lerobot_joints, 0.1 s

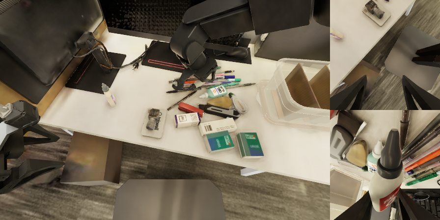R joints -90 7 125 -68 -74 59 82, 579 -125 74, 10 -58 -81, 84 49 -25, 37. L joints -38 -68 27 145 72 -19 -68, 292 243 171, 24 -43 -87, -87 -50 0, 56. Torso joints 100. Base. Camera 219 26 461, 50 0 -87, 0 -100 0
{"right_j1.pos": -89.9, "right_j2.pos": 6.7, "right_j3.pos": 125.4, "right_j4.pos": -67.9, "right_j5.pos": -74.4, "right_j6.pos": 59.4, "right_j7.pos": 82.2, "right_grip.pos": 37, "left_j1.pos": -37.5, "left_j2.pos": -68.1, "left_j3.pos": 26.8, "left_j4.pos": 144.6, "left_j5.pos": 72.2, "left_j6.pos": -18.6, "left_j7.pos": -67.9, "left_grip.pos": 56, "t1.pos": 100.0, "forward.pos": 0.0, "left.pos": 0.0, "turn_left.pos": 0.0}

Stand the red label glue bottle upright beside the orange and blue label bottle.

{"right_j1.pos": -89.9, "right_j2.pos": 7.6, "right_j3.pos": 121.0, "right_j4.pos": -67.9, "right_j5.pos": -74.4, "right_j6.pos": 60.1, "right_j7.pos": 77.9, "right_grip.pos": 0, "left_j1.pos": -37.5, "left_j2.pos": -68.1, "left_j3.pos": 26.8, "left_j4.pos": 144.6, "left_j5.pos": 72.2, "left_j6.pos": -18.6, "left_j7.pos": -67.9, "left_grip.pos": 57, "t1.pos": 100.0, "forward.pos": 0.0, "left.pos": 0.0, "turn_left.pos": 0.0}
